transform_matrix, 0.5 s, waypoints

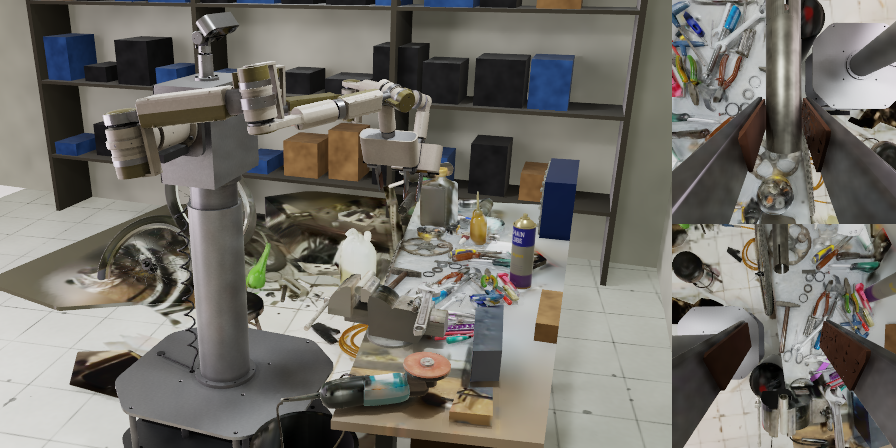R 514 82 317, 1 37 -93, 100 -1 0, 65. L 508 322 211, 0 -42 -91, -100 0 0, 30. Camera 984 -1678 867, -32 88 -34, 94 34 0
right matrix: 0.007 1.000 0.007 0.514 0.928 -0.009 0.372 0.082 0.372 0.004 -0.928 0.317; gripper: 0.065
left matrix: 0.002 -1.000 0.000 0.508 -0.910 -0.002 -0.415 0.322 0.415 0.000 -0.910 0.211; gripper: 0.030

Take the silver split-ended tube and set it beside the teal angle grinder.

right matrix: 0.008 1.000 0.007 0.514 0.928 -0.010 0.372 0.081 0.372 0.004 -0.928 0.317
left matrix: 0.002 -1.000 0.000 0.509 -0.910 -0.002 -0.415 0.296 0.415 0.001 -0.910 0.230; gripper: 0.000
